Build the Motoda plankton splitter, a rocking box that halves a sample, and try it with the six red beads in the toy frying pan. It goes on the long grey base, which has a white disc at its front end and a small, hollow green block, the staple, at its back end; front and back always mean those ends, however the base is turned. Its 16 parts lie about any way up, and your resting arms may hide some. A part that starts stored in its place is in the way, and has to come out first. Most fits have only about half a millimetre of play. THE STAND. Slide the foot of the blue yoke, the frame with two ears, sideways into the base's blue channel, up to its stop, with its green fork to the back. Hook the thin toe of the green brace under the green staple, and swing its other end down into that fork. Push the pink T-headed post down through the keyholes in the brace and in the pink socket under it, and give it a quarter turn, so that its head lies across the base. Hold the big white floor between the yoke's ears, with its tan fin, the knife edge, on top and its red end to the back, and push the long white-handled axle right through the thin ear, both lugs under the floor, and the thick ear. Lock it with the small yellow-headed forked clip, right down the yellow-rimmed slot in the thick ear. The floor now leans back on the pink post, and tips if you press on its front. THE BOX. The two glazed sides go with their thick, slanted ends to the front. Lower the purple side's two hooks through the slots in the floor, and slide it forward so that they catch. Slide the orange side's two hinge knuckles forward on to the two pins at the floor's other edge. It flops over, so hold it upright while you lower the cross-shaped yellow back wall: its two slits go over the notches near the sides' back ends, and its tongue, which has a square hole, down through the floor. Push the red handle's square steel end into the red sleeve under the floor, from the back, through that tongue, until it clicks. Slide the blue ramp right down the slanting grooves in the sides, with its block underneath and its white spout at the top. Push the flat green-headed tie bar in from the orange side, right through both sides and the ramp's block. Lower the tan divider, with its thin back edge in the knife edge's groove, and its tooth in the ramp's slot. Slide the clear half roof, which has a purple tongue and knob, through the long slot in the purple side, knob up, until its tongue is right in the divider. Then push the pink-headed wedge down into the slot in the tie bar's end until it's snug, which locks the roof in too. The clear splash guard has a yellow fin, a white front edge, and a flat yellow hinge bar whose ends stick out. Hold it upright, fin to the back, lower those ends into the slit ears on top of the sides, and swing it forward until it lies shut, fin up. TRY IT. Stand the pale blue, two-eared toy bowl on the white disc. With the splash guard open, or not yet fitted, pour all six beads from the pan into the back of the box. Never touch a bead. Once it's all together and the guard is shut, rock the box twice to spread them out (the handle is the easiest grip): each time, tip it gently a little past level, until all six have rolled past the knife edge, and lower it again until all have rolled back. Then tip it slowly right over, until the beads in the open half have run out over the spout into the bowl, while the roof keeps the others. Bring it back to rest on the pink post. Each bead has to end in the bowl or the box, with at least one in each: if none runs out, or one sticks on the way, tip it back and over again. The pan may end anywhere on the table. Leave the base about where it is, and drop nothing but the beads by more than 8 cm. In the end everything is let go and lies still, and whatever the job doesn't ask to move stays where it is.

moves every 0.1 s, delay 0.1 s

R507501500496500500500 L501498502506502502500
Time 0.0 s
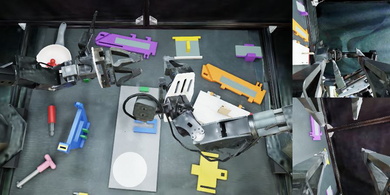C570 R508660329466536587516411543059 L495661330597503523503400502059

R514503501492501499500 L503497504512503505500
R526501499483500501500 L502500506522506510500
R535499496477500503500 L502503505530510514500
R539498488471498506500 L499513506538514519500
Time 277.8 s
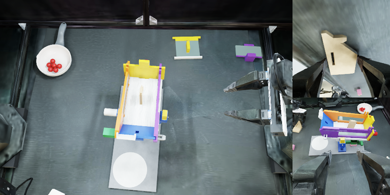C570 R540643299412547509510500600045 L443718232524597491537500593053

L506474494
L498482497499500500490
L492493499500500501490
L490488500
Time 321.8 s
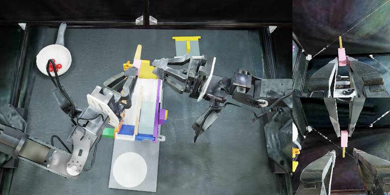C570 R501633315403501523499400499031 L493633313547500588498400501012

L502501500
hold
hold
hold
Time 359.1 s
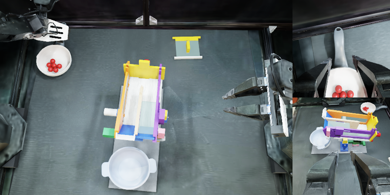C570 R539642297413549506507500600020 L421704380508586550599501483037

R500505503
R497504500
R496503499
R496503499
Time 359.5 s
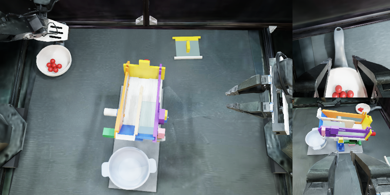C570 R541643299412547510510499599020 L421704380508586550599501484037

R496503498
R497503498
R498503498
R499502498
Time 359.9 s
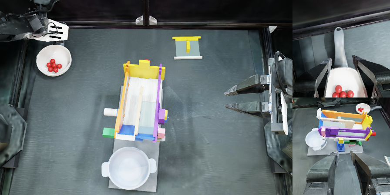C570 R540643299412547510511499599020 L421704380508586550599501484037

hold
hold
hold
hold
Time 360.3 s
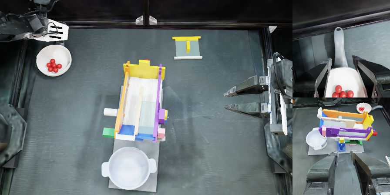C570 R540643299413548509510499600020 L421704380508586550599501484037

hold
L499506503500499500500
L500510507500497499500
L500516509
L500518510
L500518509
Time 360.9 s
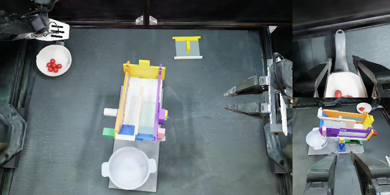C570 R540643299413548509510499600020 L421707383507586550599500486037

L501516508
L501511504
L501507502
L499504500
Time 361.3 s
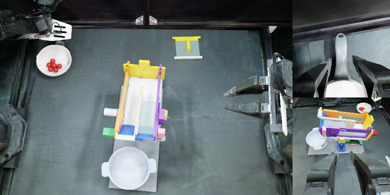C570 R540643299413548509510499600020 L422711385507586551599500486037

L500503499
L499503499
L499503499
L500503499
L499502499
hold
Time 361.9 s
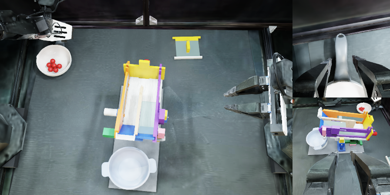C570 R540643299413548509510499600020 L422711385507586550599500486037

hold
L500500500499500500464
L500501499499500500464
L500500500500500501478
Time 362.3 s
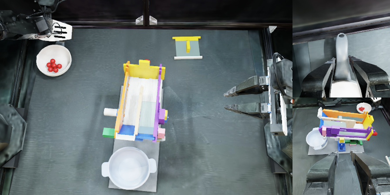C570 R540643299413548509510499600020 L421711385507586550599500486022

L501500501500500501479
L501500501500500500480
L501500500500500500480
hold
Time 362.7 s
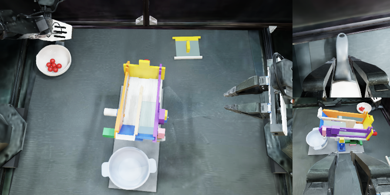C570 R540643299413548509510499600020 L421712385506587550599500487022

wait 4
L501497500
L501495499501501500490
L501486499
L502478499
L505480498
L509487498501502499490
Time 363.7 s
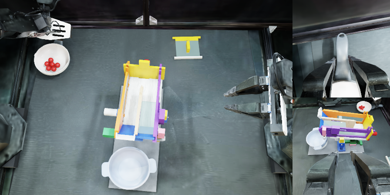C570 R540643299413548509510499600020 L421709385506587550599501487022

L513479495501504500490
L515466493501505500490
L525455488502507499490
L533451483502509499490
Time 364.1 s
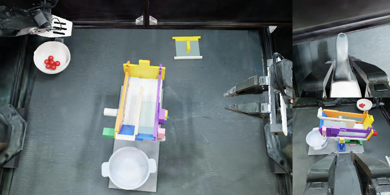C570 R540643299413548509510499600020 L424701383507587549598502482022

L539453478502511499490
L541455476502512500490
L542457477502512500490
L543458476501513500490
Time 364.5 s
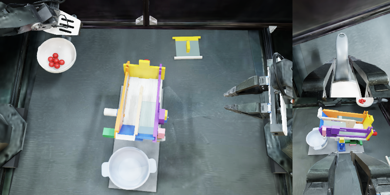C570 R540643299413548509510499600020 L437687375513586549595503470022

L544459475501513500490
L544460474502513500490
L545460472502514500490
L545461472502514500490
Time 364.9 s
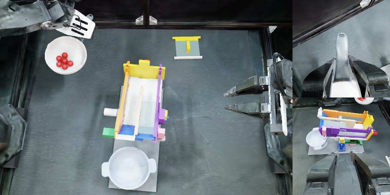C570 R540643299413548509510499600020 L452674367519586547590504456022

L546463471502514500490
L546467470502514500490
L547469468502515501490
L548469468501515501490
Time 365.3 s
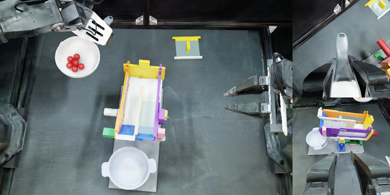C570 R540643299413548509510499600020 L468662356526585545581506441022

L548471467501515501490
L547472466501515500490
L548475465502516500490
L548476464502516500490
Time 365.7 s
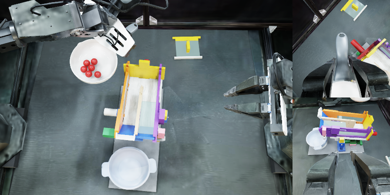C570 R540643299413548509510499600020 L484654345533585541569508428022

L548478462502516500490
L548479462501517500490
L548481460501517500490
L547483461501516500490
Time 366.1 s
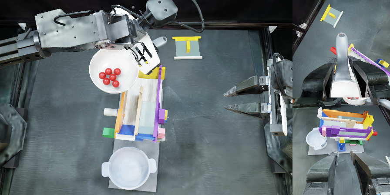C570 R540643299413548509510499600020 L501648332539585535553510416022

L544487462502515500490
L542490462502515500490
L536496467501513499490
L531501470500512499490
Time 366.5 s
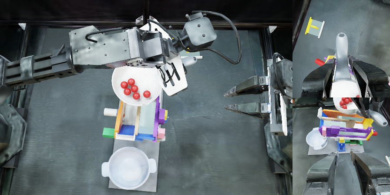C570 R540643299413548509510499600020 L517646319543586529537512408022

L520504487498507497490
L511507500495504497490
L505507505492503496490
L501509507489502497490
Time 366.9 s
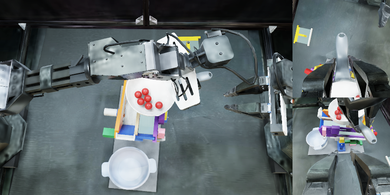C570 R540643299413548509510499600020 L524650313546586521528508405022

L499502506492501497490
L497493503496501497490
L497488500
L497485499
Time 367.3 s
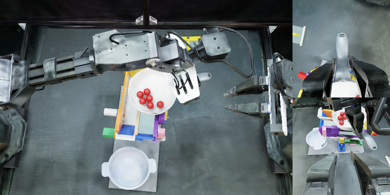C570 R540643299413548509510499600020 L525656315546588514528500404022

L497483499501501497490
L497483499501501497490
L497487500
L498492500
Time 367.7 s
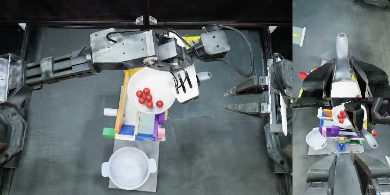C570 R540643299413548509510499600020 L524653315548587514528500404022

L499497500
hold
hold
hold
L499504500493500499490
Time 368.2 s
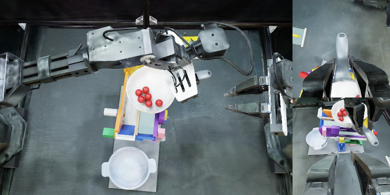C570 R540643299413548509510499600020 L524652315549586514527500404022

L499506500487500498490
L498507501479499495490
L497509505473499494490
L497505506470499493490
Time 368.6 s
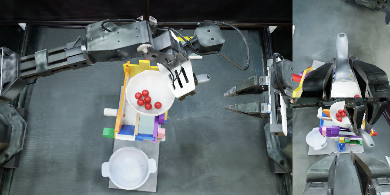C570 R540643299413548509510499600020 L524654314551586498526483405022

L498501506469499492490
L500501503479499495490
L502504500489499498490
L502503499485500497490
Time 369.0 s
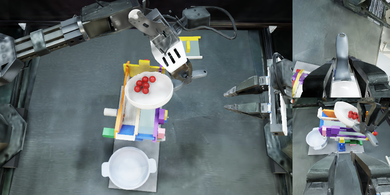C570 R540643299413548509510499600020 L523655317557579475526455415022

L501502501477501495490
L498501508470500493490
L497504514467499494490
L498507511467499495490
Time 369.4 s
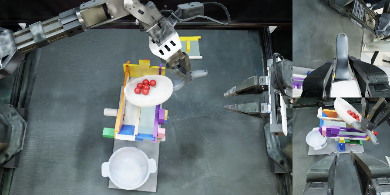C570 R540643299413548509510499600020 L522653317562565456520433429022

L499507509468500494490
L499507507472500494490
L500507507476500495490
L500507507478500496490
